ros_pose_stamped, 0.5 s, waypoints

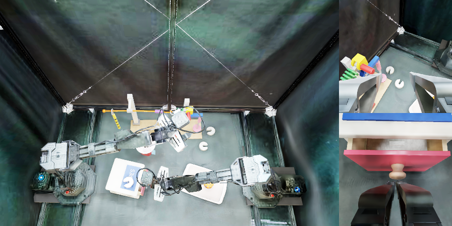R -6 83 53, 11 54 -83, 98 -19 1, 0. L 156 -67 372, 43 -70 -57, -86 -52 -1, 41. Camera -210 14 1242, 45 -1 -89, 1 -100 2
right_pose: {position: {x: -0.0064, y: 0.0833, z: 0.0529}, orientation: {x: -0.737, y: -0.611, z: -0.226, w: 0.182}}
right_gripper: {position: 0.0000}
left_pose: {position: {x: 0.1561, y: -0.0673, z: 0.3718}, orientation: {x: 0.770, y: -0.438, z: 0.405, w: 0.225}}
left_gripper: {position: 0.0410}

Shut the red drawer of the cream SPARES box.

right_pose: {position: {x: 0.0012, y: 0.1042, z: 0.0527}, orientation: {x: -0.738, y: -0.607, z: -0.228, w: 0.187}}
left_pose: {position: {x: 0.1561, y: -0.0683, z: 0.3701}, orientation: {x: 0.770, y: -0.443, z: 0.400, w: 0.224}}
